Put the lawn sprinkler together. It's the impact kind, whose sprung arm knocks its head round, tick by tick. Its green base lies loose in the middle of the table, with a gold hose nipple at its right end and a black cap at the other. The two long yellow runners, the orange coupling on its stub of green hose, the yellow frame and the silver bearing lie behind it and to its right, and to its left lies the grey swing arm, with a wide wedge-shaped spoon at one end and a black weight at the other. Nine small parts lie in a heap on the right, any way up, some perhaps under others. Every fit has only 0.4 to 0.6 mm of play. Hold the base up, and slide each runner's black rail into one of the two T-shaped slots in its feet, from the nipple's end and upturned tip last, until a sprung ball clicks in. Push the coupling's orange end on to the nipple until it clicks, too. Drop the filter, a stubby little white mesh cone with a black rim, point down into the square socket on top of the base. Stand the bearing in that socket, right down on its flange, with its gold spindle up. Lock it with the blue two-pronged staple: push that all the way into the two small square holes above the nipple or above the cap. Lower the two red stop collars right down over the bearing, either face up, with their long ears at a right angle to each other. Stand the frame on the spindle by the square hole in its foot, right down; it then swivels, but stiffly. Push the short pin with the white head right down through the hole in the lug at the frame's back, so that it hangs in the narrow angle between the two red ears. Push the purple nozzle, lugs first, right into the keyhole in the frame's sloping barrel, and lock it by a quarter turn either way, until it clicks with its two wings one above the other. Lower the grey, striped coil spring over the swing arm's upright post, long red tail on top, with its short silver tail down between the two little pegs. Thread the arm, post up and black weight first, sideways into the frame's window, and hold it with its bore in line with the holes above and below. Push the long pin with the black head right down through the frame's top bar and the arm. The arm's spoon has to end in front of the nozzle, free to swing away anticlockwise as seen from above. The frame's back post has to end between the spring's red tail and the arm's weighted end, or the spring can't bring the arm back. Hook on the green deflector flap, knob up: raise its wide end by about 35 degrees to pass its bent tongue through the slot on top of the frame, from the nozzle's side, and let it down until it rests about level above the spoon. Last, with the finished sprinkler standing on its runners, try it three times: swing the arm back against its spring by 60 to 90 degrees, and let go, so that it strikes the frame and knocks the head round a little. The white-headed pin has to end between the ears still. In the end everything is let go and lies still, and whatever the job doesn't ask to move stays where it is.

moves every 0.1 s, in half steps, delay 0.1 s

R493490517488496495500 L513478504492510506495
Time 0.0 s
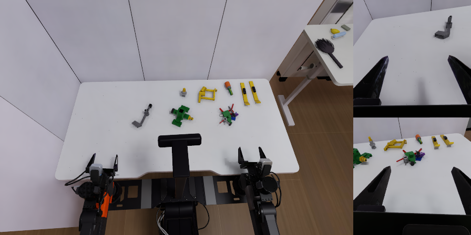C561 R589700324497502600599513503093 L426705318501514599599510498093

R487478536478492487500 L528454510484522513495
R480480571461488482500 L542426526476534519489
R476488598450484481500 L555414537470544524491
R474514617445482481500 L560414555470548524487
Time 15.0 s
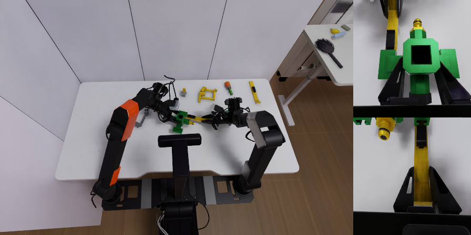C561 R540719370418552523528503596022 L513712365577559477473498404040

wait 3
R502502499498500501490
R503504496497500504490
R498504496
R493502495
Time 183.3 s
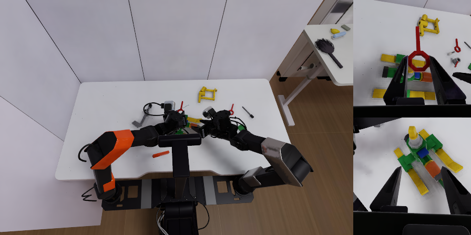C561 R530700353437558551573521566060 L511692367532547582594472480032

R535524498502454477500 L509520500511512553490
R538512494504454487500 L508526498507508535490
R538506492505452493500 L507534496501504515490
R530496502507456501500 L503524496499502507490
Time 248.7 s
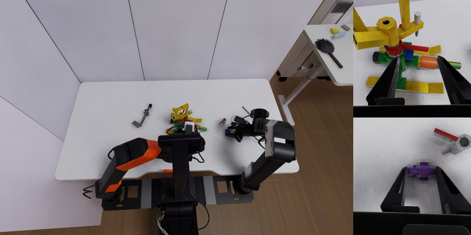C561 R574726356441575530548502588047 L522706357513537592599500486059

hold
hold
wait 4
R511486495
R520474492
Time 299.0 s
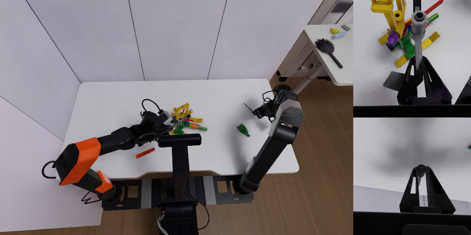C561 R614719379481593531413498451012 L501692345560564548562501421010

hold
R488492506505486497490 L504498498500492500490
R473484514511472495490 L506496499502482499490
R456472520517458494490 L514496493502474499490
R443464525520448492490 L517496489502470499490
R440460524522446491490 L520496487502468499490
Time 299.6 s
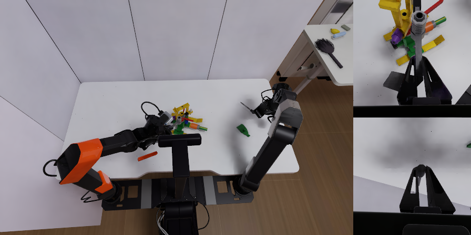C561 R610716381478592534426507433012 L501691345552563558574501433010

R438460523522444491490 L520498487500468500490
R438460520521446489490 L522498486502468499490
R438460519523446488490 L520498487502466499490
R436460515524446490490 L520500487500466500490
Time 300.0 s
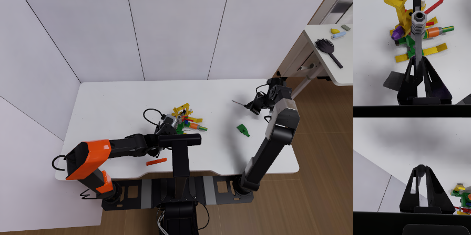C561 R600709385472588537457523413012 L504691343536562570589501454010

R435460513524446490490 L521498489500468500490
R435458509526446489490 L523498497503472501490
R434458507527446491490 L522498504501476502490
R432458503527446491490 L521500514501480502490
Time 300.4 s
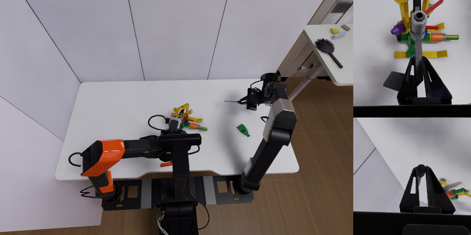C561 R589702387464584540494541409012 L507691342519561577597500476010

R434458502527448491490 L520500521501482502490
R432458499529448490490 L516500523501490502490
R433458496529448490490 L512500523
R433456492529448490490 L504498521
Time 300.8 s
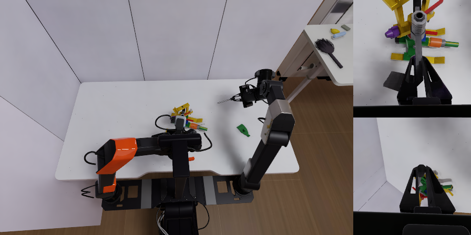C561 R578694388456580541529556422012 L511692345512561578599500484010

R435456491531448491490 L500496522500502500490
R435456488531448491490 L500496518
R435456484531450491490 L497498517
R435456482532450493490 L497498508
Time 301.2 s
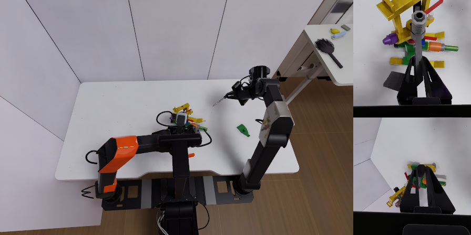C561 R567687386447575540557566451012 L512691348513561578599500483010

R435456479532450493490 L496500506
R436456476535452493490 L497500504
R437456474535452493490 L497500504
R439456468535450493490 L496500502
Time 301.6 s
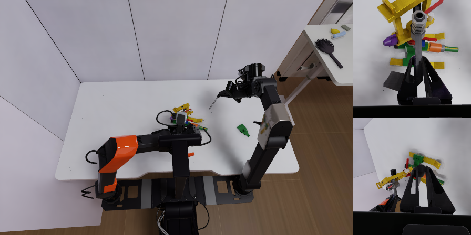C561 R557679382439570538572569489012 L512691349513561578599500483010

R439454468538452494490 L496500502
R439460473536454495490
R436462476536452495490
R433464483538452496490
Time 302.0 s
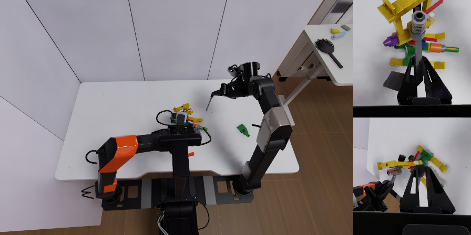C561 R546671378431564534572562531012 L512691349513561578599500483010

R428470487538454496490
R427476488537454497490
R427474488538454499490
R428476483538454501490
